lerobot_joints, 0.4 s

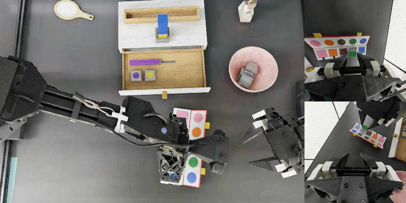R joints 24 -27 72 5 0 -4, -113 -217 92, -28 65 -71, 92 40 0, 41. L joints -11 35 -11 -9 58 -1, -129 -42 45, -16 -11 -98, -98 11 15, 32. Camera -164 -9 804, 23 4 -97, 3 -100 -4
{"right_j1.pos": 24.1, "right_j2.pos": -26.8, "right_j3.pos": 71.6, "right_j4.pos": 4.9, "right_j5.pos": 0.3, "right_j6.pos": -4.5, "right_grip.pos": 63, "left_j1.pos": -11.3, "left_j2.pos": 35.0, "left_j3.pos": -11.2, "left_j4.pos": -9.1, "left_j5.pos": 58.3, "left_j6.pos": -0.8, "left_grip.pos": 48}

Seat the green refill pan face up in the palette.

{"right_j1.pos": 24.1, "right_j2.pos": -26.8, "right_j3.pos": 71.6, "right_j4.pos": 4.9, "right_j5.pos": 0.3, "right_j6.pos": -4.5, "right_grip.pos": 63, "left_j1.pos": -11.4, "left_j2.pos": 34.3, "left_j3.pos": -11.2, "left_j4.pos": -9.3, "left_j5.pos": 57.3, "left_j6.pos": -0.7, "left_grip.pos": 31}
